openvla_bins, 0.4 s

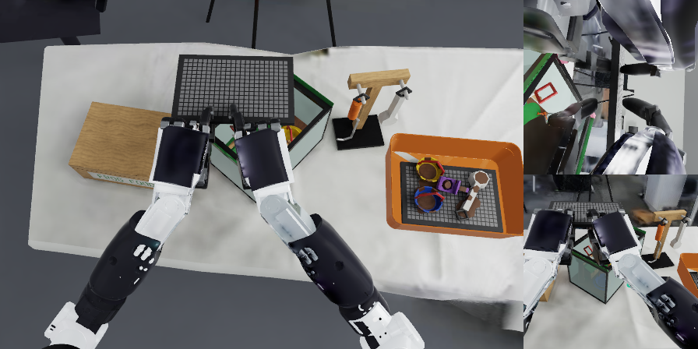R -41 -94 635, -33 -79 52, -4 -54 -84, 27, tips 20 -1 148, 13 50 146, 0 30 93, -13 21 91, -33 33 92. L -79 -97 631, 50 -70 51, 8 -55 -83, 6, tips 17 20 145, 28 54 135, 28 31 78, 40 30 74, 52 31 72. Camera 770, 0 -37 -93

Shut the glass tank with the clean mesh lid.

128 127 128 129 128 129 0 128 134 127 128 122 125 128 128 128 128 128 128 128 128 128 128 128 128 128 128 129 0 128 128 128 128 128 128 128 128 128 128 128 128 128 128 128
